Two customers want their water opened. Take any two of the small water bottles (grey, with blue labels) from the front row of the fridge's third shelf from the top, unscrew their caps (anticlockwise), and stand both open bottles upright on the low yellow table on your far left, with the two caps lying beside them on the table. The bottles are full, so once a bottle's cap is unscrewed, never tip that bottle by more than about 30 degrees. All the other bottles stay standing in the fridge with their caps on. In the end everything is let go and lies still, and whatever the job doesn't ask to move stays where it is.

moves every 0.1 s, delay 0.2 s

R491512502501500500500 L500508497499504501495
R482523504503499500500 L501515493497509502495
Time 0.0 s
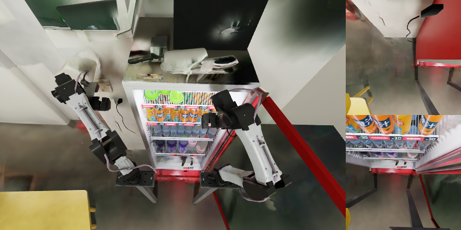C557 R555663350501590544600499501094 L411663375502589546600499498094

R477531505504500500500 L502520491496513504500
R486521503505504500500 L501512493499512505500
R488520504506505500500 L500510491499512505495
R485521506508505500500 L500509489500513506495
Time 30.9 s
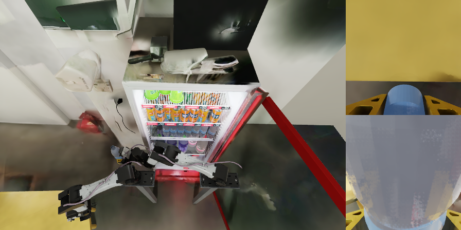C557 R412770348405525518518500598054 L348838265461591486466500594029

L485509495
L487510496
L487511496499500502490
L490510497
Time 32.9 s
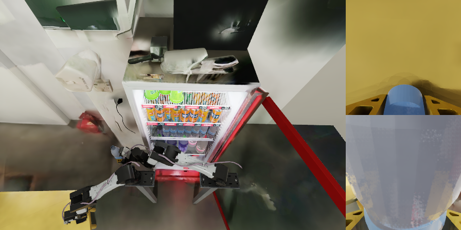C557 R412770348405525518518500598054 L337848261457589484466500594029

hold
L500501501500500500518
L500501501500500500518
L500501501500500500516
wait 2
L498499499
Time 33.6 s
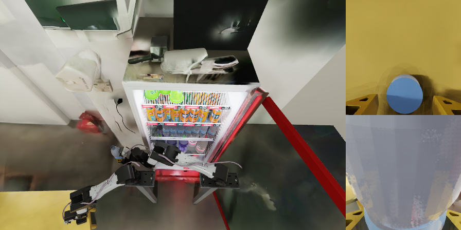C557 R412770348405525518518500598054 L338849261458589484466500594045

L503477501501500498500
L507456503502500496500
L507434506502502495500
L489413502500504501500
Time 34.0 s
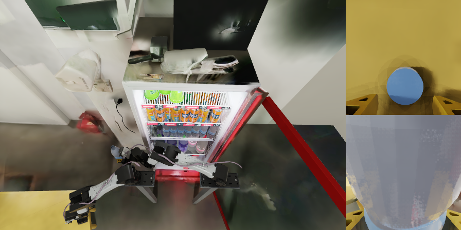C557 R412770348405525518518500598054 L340849262459590484466500594046

L475427496499504505500
L485434506499508505500
L505441521500511502500
L523441534501516499500
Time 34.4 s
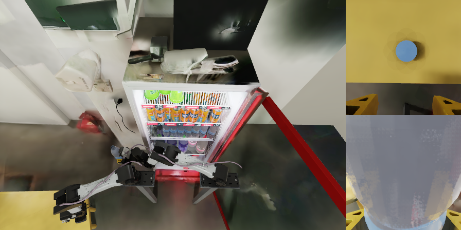C557 R412770348405525518518500598054 L345830264465593487467501594046

L518436537501519501500
L513432537500520504500
L511432538500521505500
L515434540501521504500
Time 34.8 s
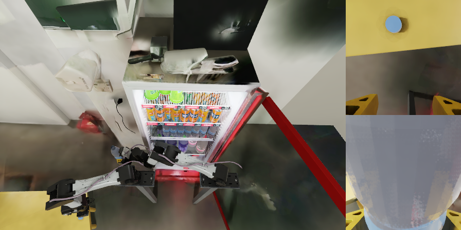C557 R412770348405525518518500598054 L356815274469595491479502598046

L519436541501522503500
L519437541501522504500
L519437541501521505500
L520438541502521505500
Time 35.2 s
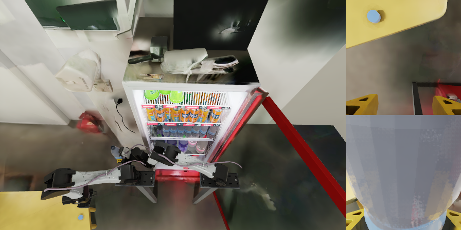C557 R412770348405525518518500598054 L365797286469595498499502600046

L522439541502521504500
L525440542502521503500
L526441543502521503500
L527442543502521503500
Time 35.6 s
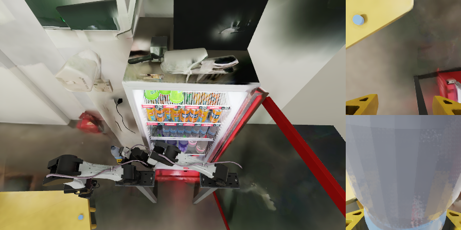C557 R412770348405525518518500598054 L373779298469595504519502598046

L528443543503520504500
L528445542503520504500
L529446542503519503500
L530447542503519503500
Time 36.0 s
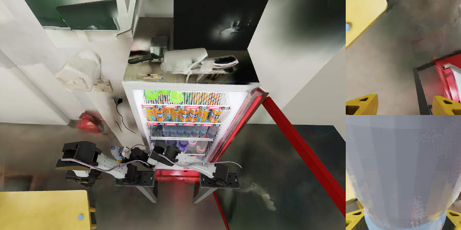C557 R412770348405525518518500598054 L383761311471595510539502592046

L530448542503519503500
L531449541504518503500
L530450540504517503500
L526449542504515504500
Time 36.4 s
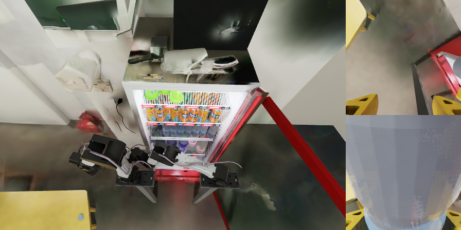C557 R412770348405525518518500598054 L394744324476596516559501581046

L522449544505513505500
L523466540505507505500
L523483535504502505500
L522494526503498502500
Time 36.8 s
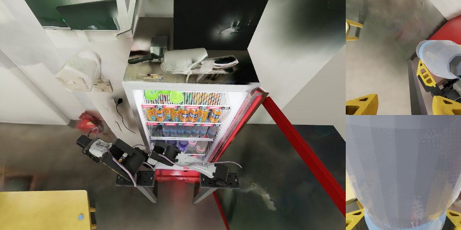C557 R412770348405525518518500598054 L406730337481596522575499566046

L514505517502495501500
L507512512502494501500
L505518507501495501500
L508520499499496498500
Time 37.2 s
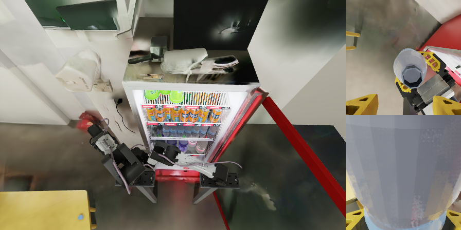C557 R412770348405525518518500598054 L412728348479594526578500563046

L506518497499497498500
L503515498
L504515498
L505515497
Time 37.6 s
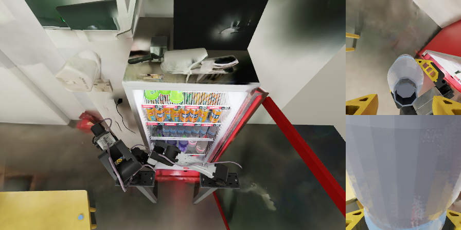C557 R412770348405525518518500598054 L412731350478594526576500565046

L505514497
L505514496
L504513496
L505511496
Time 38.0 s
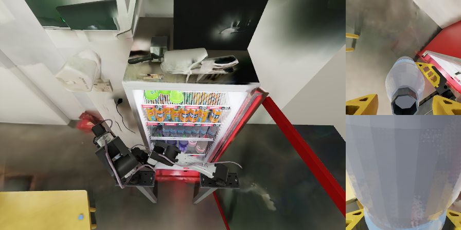C557 R412770348405525518518500598054 L411735351478594526576500565046

L506508495
L506506495
L506505495
L506505495
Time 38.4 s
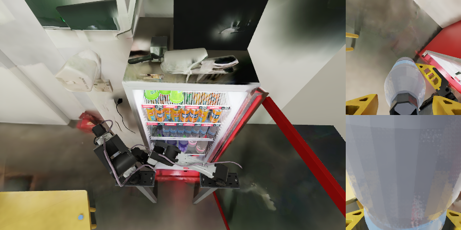C557 R412770348405525518518500598054 L411737351478594525576500565046

L506505495
L504503497
hold
hold
hold
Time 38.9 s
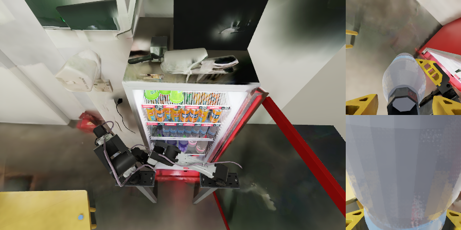C557 R412770348405525518518500598054 L412738350479595524575500566046

L500498500
L499498500
hold
hold
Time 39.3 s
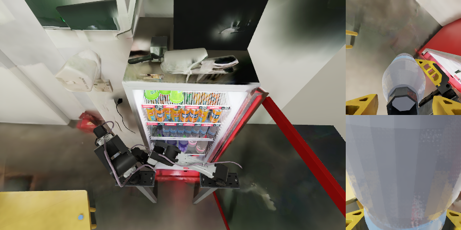C557 R412770348405525518518500598054 L412738350479595525575500566046

hold
L500500500500500500460
L500500500500500500460
L500500501500500500477
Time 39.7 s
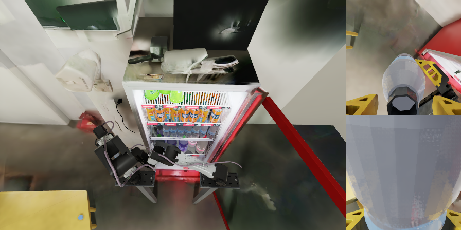C557 R412770348405525518518500598054 L412738350479594525575500566046

L500500500500500500477
L500500501500500500477
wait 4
R500500500500500500540
R501501500500500500540
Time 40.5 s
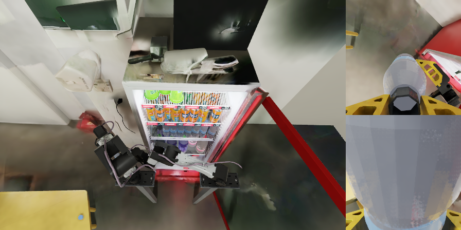C557 R412770348405525518519500598054 L412738350478594525575500566024

R501502500500500499532
R506514498499500496500 L498498502
R508520497498500495500 L498498502
R508520497498500495500 L498498502
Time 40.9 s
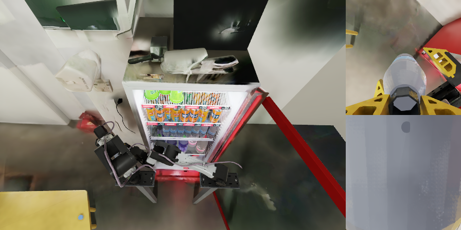C557 R410765349404519518519499598094 L413739349479595524575500566024

R508519497499500495500 L498498502
R508517497499500496500 L498498502
R507516497499500496500 L498498502
R518518500499505496500 L483498505501496501490
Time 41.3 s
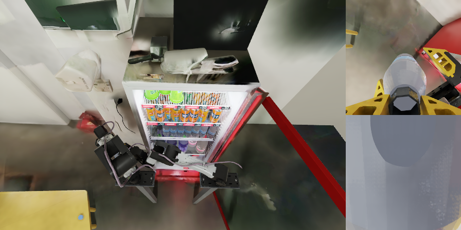C557 R410765349404521518519499598094 L413739349479595524575500566024

R528518503499510497500 L468498507501493501490
R534515507499515498500 L455496511501490501490
R522505508499513499500 L461491512503492503490
R520499508499514500500 L461493505503491504490
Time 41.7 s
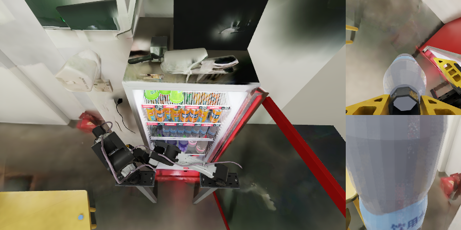C557 R417771349406525523523499597094 L409741349480596521572500569024

R522493508500515503500 L460497496502489503490
R526492509500517503500 L455502489501486501490
R527492511500519503500 L458504481501485501490
R527490513500520503500 L462505476502484503490
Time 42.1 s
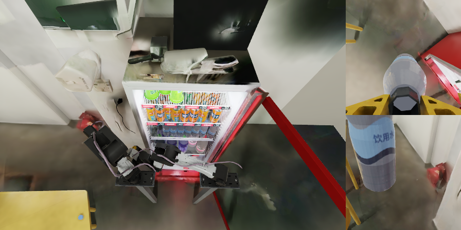C557 R427776351411528535536498593094 L398741350477595519564500577024

R527488514500520503500 L466506471502484503490
R516486511500515504500 L478504480501489502490
R516486511500515504500 L481506477501489501490
R518486511500516505500 L479508474501488501490
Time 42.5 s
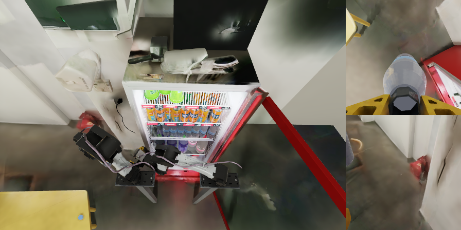C557 R438779353419530550551497586094 L387744342472595515550501587024

R525490511500518504500 L475511466501485501490
R517489509500514504500 L484508474501489500490
R517490510500515504500 L483508475501490500490
R519490510501516504500 L479507473501489501490
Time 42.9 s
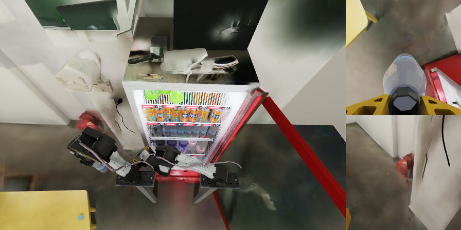C557 R446779356426530561563496578094 L381748333470595511537501593024

R523491511501518504500 L474510467501486501490
R517491509501514504500 L479506476501490501490
R517492510501515504496 L477505476501490502490
R519493511501516504500 L474505473501490503490
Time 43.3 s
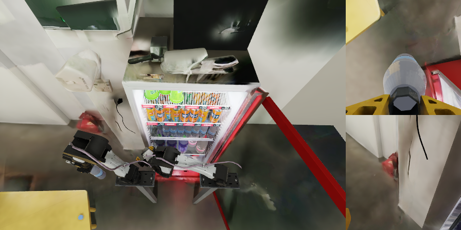C557 R453780358436529571573496568094 L376752323471595507525501597024

R523495512501518504500 L470508466501487503490
R517495509501514503500 L477504475501491503490
R517496509501514503495 L479505475501491502490
R519498510501516503495 L477507472501491502490
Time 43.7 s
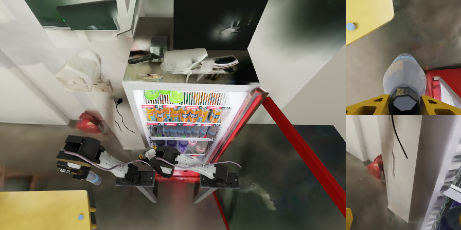C557 R458779361446528579582495557091 L370756314469595503513501599024

R522500512501518502500 L472510465501488502490
R518499509500514502500 L477505473501491502490
R517498510501515503494 L477504473501492503490
R518498512501516503494 L476506471501492503490
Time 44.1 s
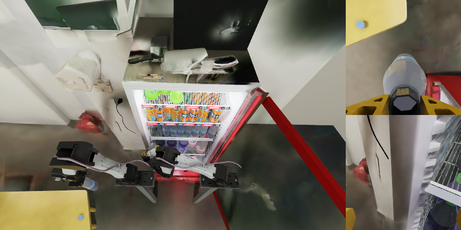C557 R463779364457527586589495546086 L365760305470595500502501600024

R520498514502518504500 L472509464501490502490
R514496512502515505500 L479506472501493502490
R514495513502516505495 L479505473500493502490
R517497514502517504495 L479507471500493502490
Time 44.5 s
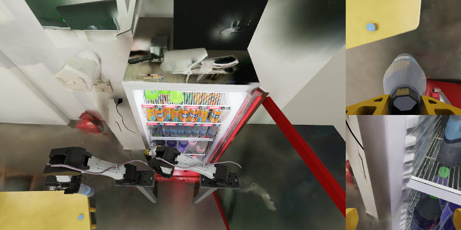C557 R469781366468527591594494534081 L358763296469595497492501600024

R519495517503519505500 L474510464500491502490
R514493515504516506500 L481506470501493502490
R514493516504517506495 L481506470501494501490
R516495516503518505495 L480507469501494501490
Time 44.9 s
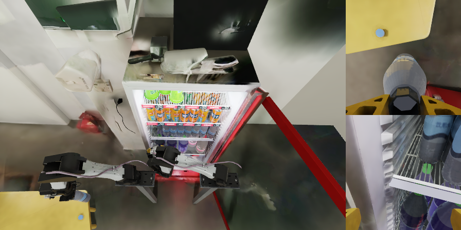C557 R473782368480527594597492523076 L353767289469595495485501599024

R520495517504519506500 L475510463500493502490
R514491515504516508500 L481505471500494502490
R513491515505516508494 L481505471500495502490
R514492515505517507494 L479506469500495501490
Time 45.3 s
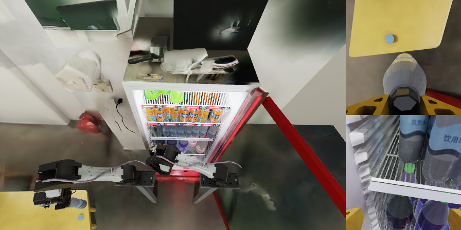C557 R479783372495526596599491508071 L347771278469595492476501597024

R516490517505519507500 L475510462500494501490
R512488514506516508500 L482505469500495502490
R503484511507511511500 L482504469500495502490
R495483509507507511500 L479505467500495502490
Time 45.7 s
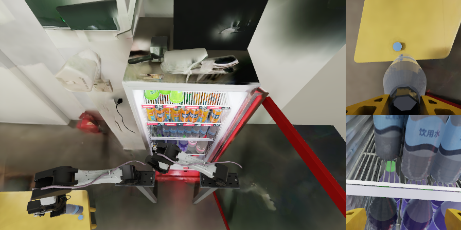C557 R486785375509526596599487494066 L341776270471595490471501596024

R494485507505505508500 L473508462500494502490
R494486506504504506500 L480504468500495503490
R495486506504504505500 L481503467500496503490
R494487506504503505500 L480505466500496502490
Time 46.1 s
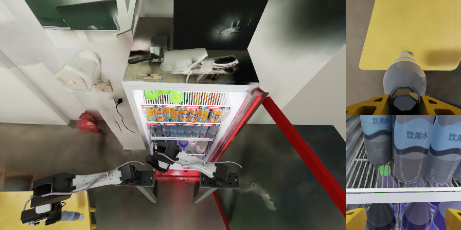C557 R487785376513525596599492489066 L335780261472595489465501594024

R496490505503502503500 L475509461500495503490
R498495502 L481504469499496503490
L484509472500497503490
L484515474500497502490
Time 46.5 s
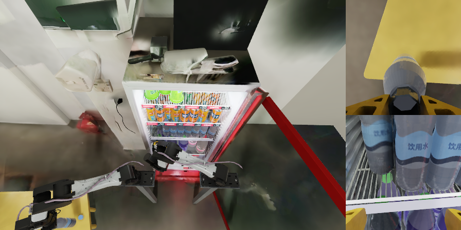C557 R485782377515522596599497486066 L330784253472595488461501592024

L482520474500497502490
L490522480
L495519486
L495515490
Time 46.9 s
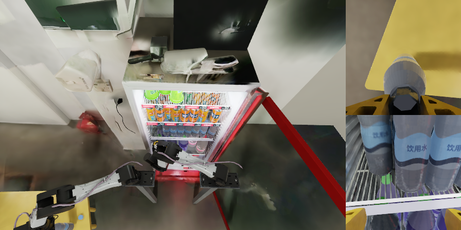C557 R486781378515521596599497485066 L325792245473595487458501591024

L493510491499500503490
L492505490499500504490
L491499490499500504490
L490497489499500504490
